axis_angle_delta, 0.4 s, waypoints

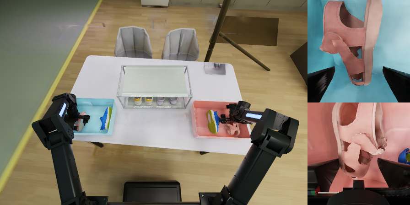R 407 -550 47, 17 -36 -92, 16 93 -34, 72. L 407 511 54, -31 21 -93, -1 -98 -22, 83. Camera 151 -1 859, 45 -1 -89, -2 -100 0

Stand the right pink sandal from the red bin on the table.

right position: 0.5 0.0 -1.1; rotation: -0.85 -0.52 0.08 0.8; gripper: 7.2
left position: -0.1 0.8 -1.6; rotation: 0.56 -0.82 -0.14 0.4; gripper: 8.4
